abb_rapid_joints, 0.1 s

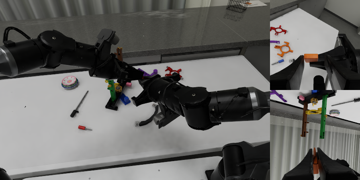R joints 70 60 -32 -81 42 -86, 228 -80 226, 86 40 -32, -46 88 -12, 5. L joints -43 80 -64 -61 35 50, 232 -56 259, 23 -85 -48, -86 -41 31, 38. Camera -172 -31 582, 72 -4 -70, -9 -99 -4
T_ROB_R: MoveAbsJ [70.2,59.6,-32.5,-81.3,42.2,-86.3], vmax, fine, tool0;
T_ROB_R: g_MoveTo 4.6;
T_ROB_L: MoveAbsJ [-42.7,79.8,-63.8,-60.6,35.4,49.5], vmax, fine, tool0;
T_ROB_L: g_MoveTo 38.1;

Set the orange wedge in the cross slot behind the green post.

T_ROB_R: MoveAbsJ [70.6,59.5,-32.4,-81.4,42.1,-86.3], vmax, fine, tool0;
T_ROB_R: g_MoveTo 0.0;
T_ROB_L: MoveAbsJ [-43.0,80.5,-64.1,-60.1,34.0,49.4], vmax, fine, tool0;
T_ROB_L: g_MoveTo 39.3;
